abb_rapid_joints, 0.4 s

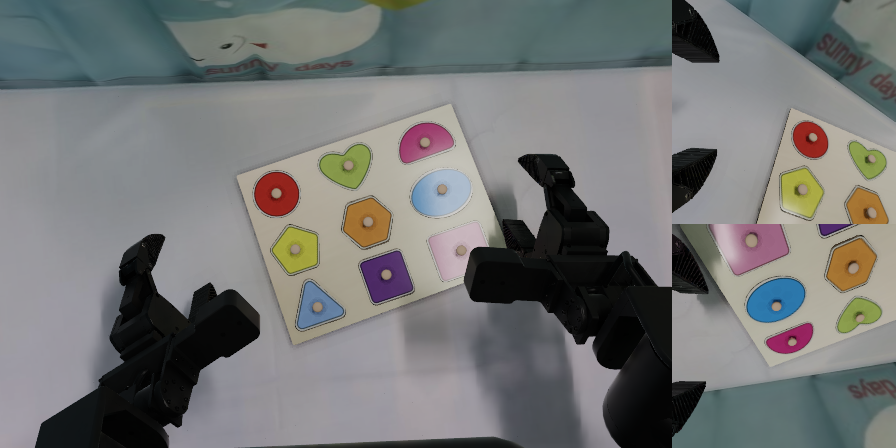R joints 25 -47 29 -124 34 42 14, 324 -246 89, 64 10 -76, 76 -24 61, 77. L joints 25 33 -35 -128 -33 53 -8, 293 162 89, 64 -11 -76, -69 -51 -52, 77. Camera 165 -3 1094, 15 -2 -99, -14 -99 0
T_ROB_R: MoveAbsJ [24.9,-46.7,28.7,-124.3,34.3,41.9,14.1], vmax, fine, tool0;
T_ROB_R: g_MoveTo 76.6;
T_ROB_L: MoveAbsJ [25.3,32.9,-34.7,-128.1,-32.8,53.4,-7.6], vmax, fine, tool0;
T_ROB_L: g_MoveTo 76.7;

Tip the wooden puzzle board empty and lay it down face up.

T_ROB_R: MoveAbsJ [7.9,-50.9,39.3,-118.9,42.2,41.5,34.8], vmax, fine, tool0;
T_ROB_R: g_MoveTo 66.5;
T_ROB_L: MoveAbsJ [6.1,34.3,-51.3,-124.5,-42.4,68.0,-27.9], vmax, fine, tool0;
T_ROB_L: g_MoveTo 66.1;
